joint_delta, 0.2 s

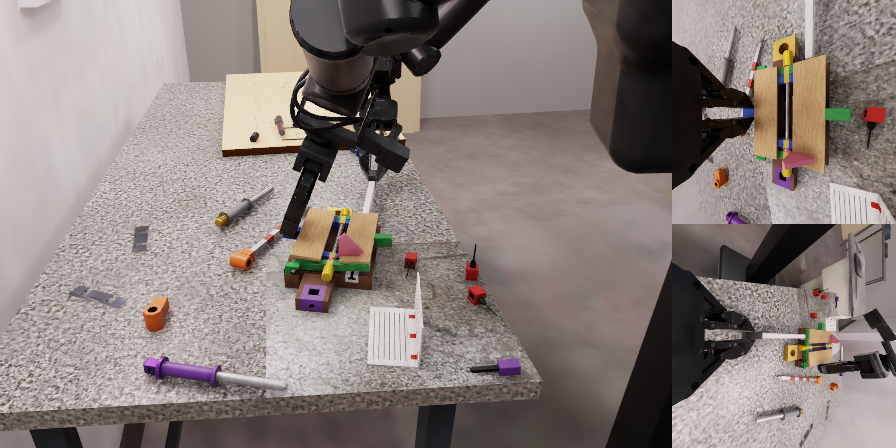R joints -63 -68 106 -73 -39 -30 52, 355 -287 41, -3 71 -70, 100 4 0, 14. L joints -88 16 -118 -94 -31 5 -61, 460 -9 58, 35 2 -94, -3 100 0, 16. Camera 242 755 499, 16 -86 -48, -98 -18 0

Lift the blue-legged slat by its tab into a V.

R500500500500500500500486 L504513504457455541474484
